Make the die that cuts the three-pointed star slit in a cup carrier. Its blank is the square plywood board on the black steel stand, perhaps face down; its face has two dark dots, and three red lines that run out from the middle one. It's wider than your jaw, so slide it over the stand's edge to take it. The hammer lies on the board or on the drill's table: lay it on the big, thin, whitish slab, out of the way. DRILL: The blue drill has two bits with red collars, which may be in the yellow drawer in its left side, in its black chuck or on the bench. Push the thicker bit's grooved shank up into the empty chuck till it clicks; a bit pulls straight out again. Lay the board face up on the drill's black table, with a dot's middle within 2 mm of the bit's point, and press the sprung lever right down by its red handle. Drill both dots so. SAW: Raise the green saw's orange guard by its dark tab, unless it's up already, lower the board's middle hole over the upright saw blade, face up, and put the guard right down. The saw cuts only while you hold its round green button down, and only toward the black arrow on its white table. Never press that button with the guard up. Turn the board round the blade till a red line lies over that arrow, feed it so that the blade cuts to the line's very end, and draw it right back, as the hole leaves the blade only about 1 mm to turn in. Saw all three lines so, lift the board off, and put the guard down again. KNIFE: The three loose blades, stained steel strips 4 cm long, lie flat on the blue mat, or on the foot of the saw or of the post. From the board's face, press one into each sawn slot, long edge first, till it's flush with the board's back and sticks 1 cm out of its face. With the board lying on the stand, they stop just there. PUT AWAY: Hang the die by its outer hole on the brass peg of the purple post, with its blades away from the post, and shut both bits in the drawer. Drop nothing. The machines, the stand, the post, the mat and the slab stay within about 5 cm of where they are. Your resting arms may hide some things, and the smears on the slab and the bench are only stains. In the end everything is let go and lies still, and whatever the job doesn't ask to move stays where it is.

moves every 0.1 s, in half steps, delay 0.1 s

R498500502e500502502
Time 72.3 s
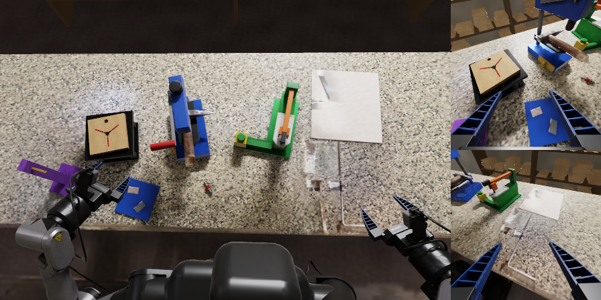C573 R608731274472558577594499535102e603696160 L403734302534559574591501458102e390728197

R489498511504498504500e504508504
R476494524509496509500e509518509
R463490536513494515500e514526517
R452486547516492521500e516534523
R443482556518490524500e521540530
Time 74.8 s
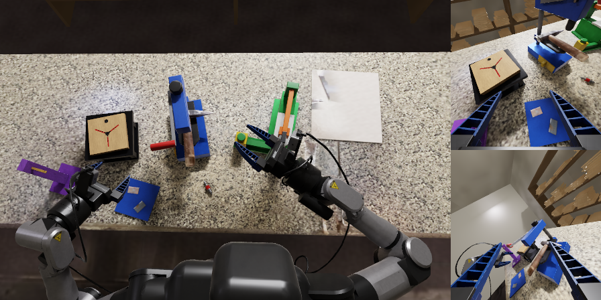C573 R501703320419485556536564568102e613718239 L403734302534559574591501458102e390728197

R435554496488494479500e485456560
R450558499490496477500e487454551
R464560501492500477500e488454545
R478560504494502474500e489456537
R488556505494502474500e489458531
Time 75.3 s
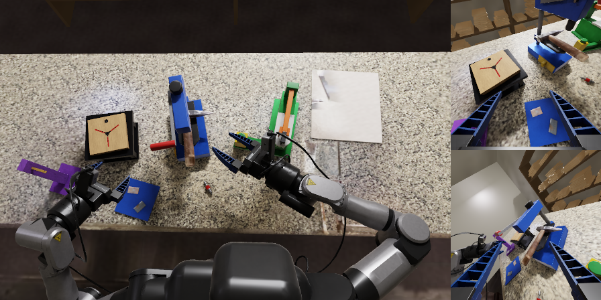C573 R490719320417507556547562562102e610708252 L403734302534559574591501458102e390728197

R495548507496504478500e490460527
R501544508498504480500e492464521
R507538507498504482500e494470517
R509528507499504486500e495476511
R509520505499502490500e497482508
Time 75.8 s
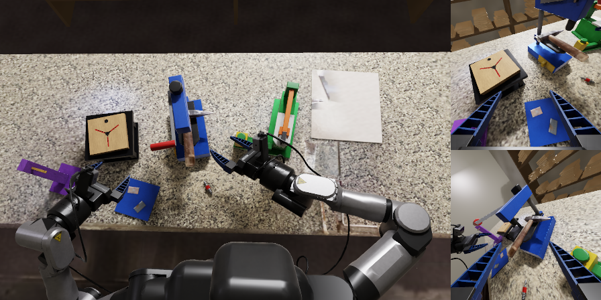C573 R490729322421521558558556559102e608700257 L403734302534559574591501458102e390728197

R504512504499500494500e498488504
R502504504e498494502
hold
hold
hold
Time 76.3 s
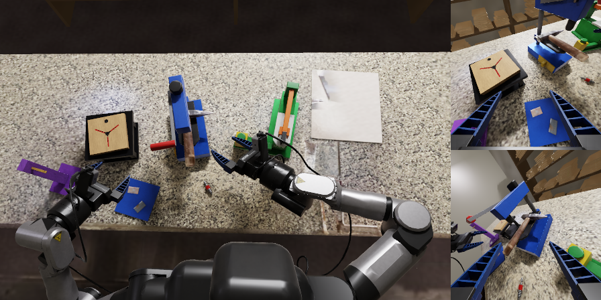C573 R491731322422524558560555558102e607698258 L403734302534559574591501458102e390728197

hold
R495500509500502498500e493500509
R474498524502506496500e471500531
R443494537503510492500e439496558
R415498538504510484500e409486577
R398502530506508473500e383474581
R397508518507506465500e366460573
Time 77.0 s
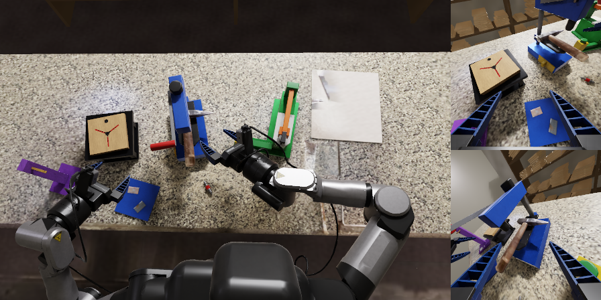C573 R480732331431531565571547553102e594696269 L403734302534559574591501458102e390728197

R406508503512506461500e363450557
R425508493514504459500e371448538
R445508487513502463500e395456520
R467500493510502477500e432472508
R485498493505500491500e470488503
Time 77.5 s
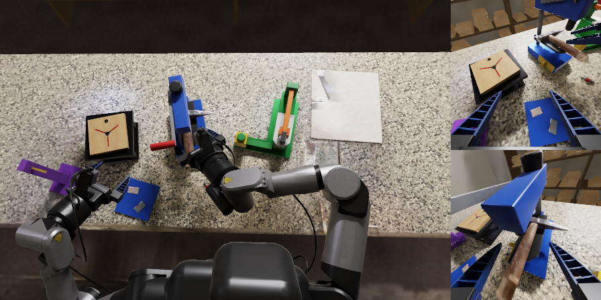C573 R463735331447545572584517551102e566686280 L403734302534559574591501458102e390728197

R496500498
hold
hold
hold
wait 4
R500500500500500500460 L500500500500500500460
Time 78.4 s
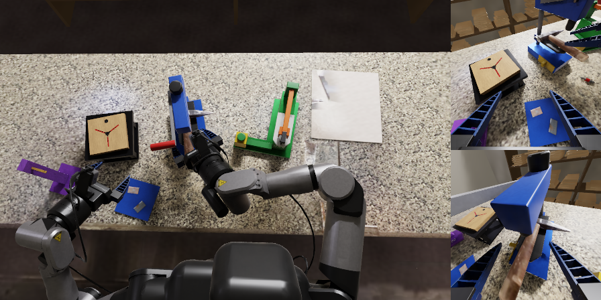C573 R462735331448545573585514552102e562685280 L403734302534559574591501458102e389727197

R500500500500500500460 L500500500500500500460
R498504502500514500460 L500500500500500500460e490472479
R497508506500530500475 L500500500500500500460e488464475
R488510501500532500487 L498506496498500500469
R488508503500532500500 L500504498498500500485
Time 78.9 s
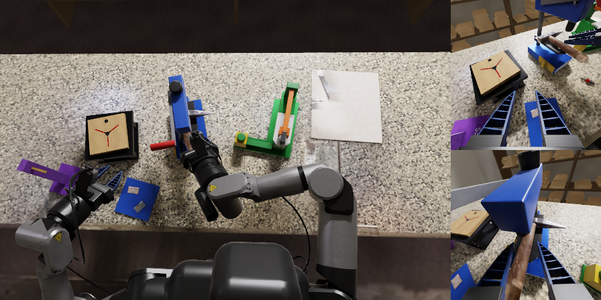C573 R462737332462545580592514536046e553687280 L403733302534558574591501458029e388723194

R490508505500530500500 Le495480488
R490506505500526500500 Le493478487
R492508505500522500500 L500504498
R495508507500518500500
R497508506500510500500
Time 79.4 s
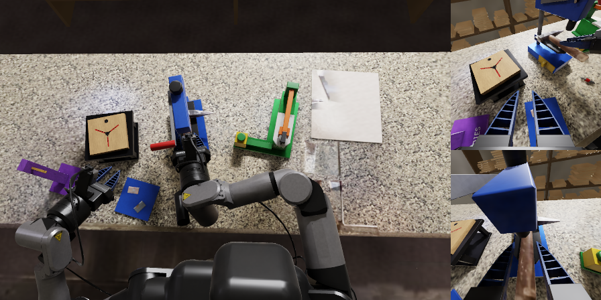C573 R460740334481546587598514515045e539690278 L403733302534559574591501458026e387720193

R497506506500506500500
R499504506 Le497488490
R500506504 Le497486490
R501506506 L500504498
R501508506e496492498
